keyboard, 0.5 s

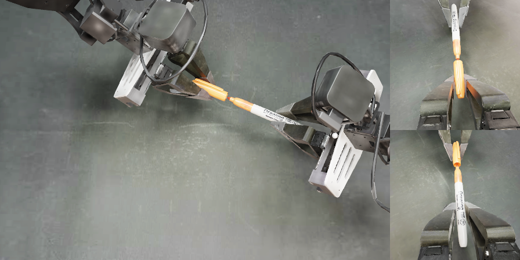R 117 641 201, -73 58 36, 43 -1 90, 11. L 16 648 249, 76 54 -36, -43 -1 -90, 11. Camera 708, 1 96 28, 100 -1 0

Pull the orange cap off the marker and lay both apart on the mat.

R> d19 f40 s9 i1 j1 x11 L> a21 f36 w9 j1 x11
